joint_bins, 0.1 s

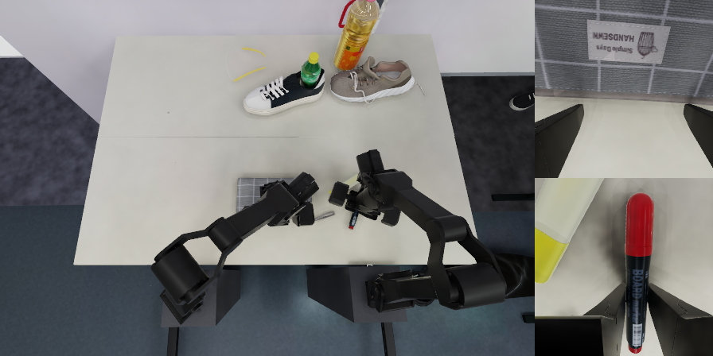R joints 7 94 42 -39 0 30, 231 -221 17, -1 0 -100, -39 -92 1, 14. L joints -49 106 60 -42 0 -52, 202 13 24, 2 -2 -100, 5 -100 2, 86. Camera 63 54 866, 30 -2 -95, -2 -100 1

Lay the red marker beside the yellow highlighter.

128 121 133 116 128 128 85 129 120 138 112 127 131 137
